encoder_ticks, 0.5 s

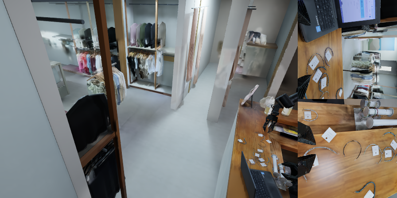R joints 104 -92 -97 -140 -46 42 39, 319 -203 263, 10 49 -86, 99 -16 2, 21. L joints 73 7 8 -147 9 -5 -4, 266 234 265, 96 -11 -27, -11 -99 1, 95. Camera 736 1423 1361, 40 -76 -51, -88 -47 0
3237,1006,949,456,1527,2527,2495,21,2881,2127,2136,372,2147,1992,2001,95

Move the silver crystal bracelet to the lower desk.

3282,924,986,488,1533,2531,2413,20,2881,2127,2136,372,2147,1992,2001,95
